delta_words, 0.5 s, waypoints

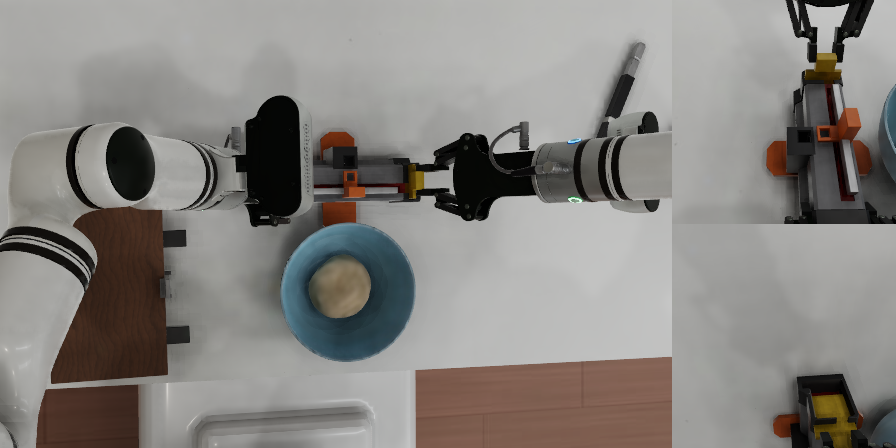R 278 766 41, -55 84 -1, 2 0 -100, 19. L 126 808 37, 54 84 1, 2 0 -100, 44. Camera 854, 22 98 -1, 98 -22 0

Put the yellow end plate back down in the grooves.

R down 11 tipaway 0 close 19 L right 0 close 44
